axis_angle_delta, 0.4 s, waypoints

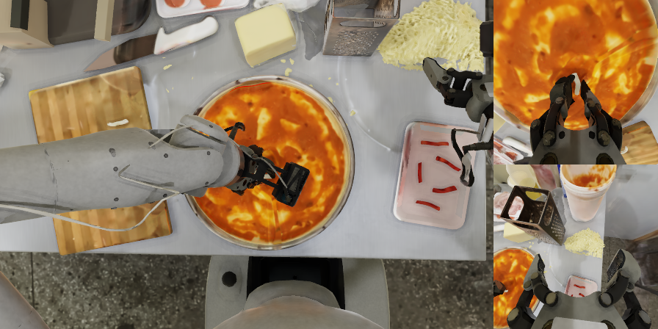R 456 -237 224, 80 13 -58, 14 -99 -3, 121. L 278 75 32, -13 -32 -94, -92 40 -1, 10. Camera 302 11 833, -1 11 -99, 0 -99 -11

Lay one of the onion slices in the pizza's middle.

left position: 0.0 0.1 -0.6; rotation: 0.79 0.25 0.56 0.1; gripper: 0.0
